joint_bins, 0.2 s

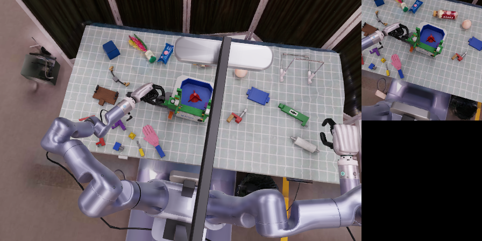R joints 16 -51 -16 -83 -82 99 21, 325 -474 270, 41 56 -72, 84 9 54, 24, tips -27 95 109, -47 115 136, -41 79 80, -55 82 68, -71 77 58. L joints -38 -83 -5 -72 91 50 -53, 419 151 119, -14 -95 -27, 99 -15 2, 18, tips 8 102 116, 30 115 146, 33 77 94, 46 80 80, 63 78 73. Camera 20 15 1177, 28 4 -96, 14 -99 0

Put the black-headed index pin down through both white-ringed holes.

128 128 128 128 128 128 128 64 128 128 128 128 128 128 128 128 128 128 128 128 128 128 128 128 129 127 125 125 126 132 63 128 128 129 128 128 128 128 128 128 128 128 128 128 128 128
